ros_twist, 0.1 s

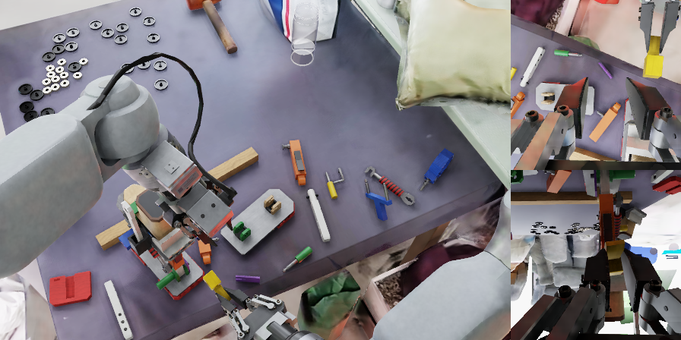R 411 -29 176, 85 31 -44, -31 95 6, 14. L 470 -54 271, -22 -30 -93, -35 91 -22, 35. Camera 107 52 1030, 50 -23 -84, -42 -91 0

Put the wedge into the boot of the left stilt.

right_twist: {linear: {x: -0.009, y: -0.123, z: 0.056}, angular: {x: -0.05, y: -0.37, z: 0.16}}
right_gripper: {position: 0.000}
left_twist: {linear: {x: 0.049, y: -0.116, z: -0.055}, angular: {x: -0.14, y: 0.15, z: 0.02}}
left_gripper: {position: 0.034}
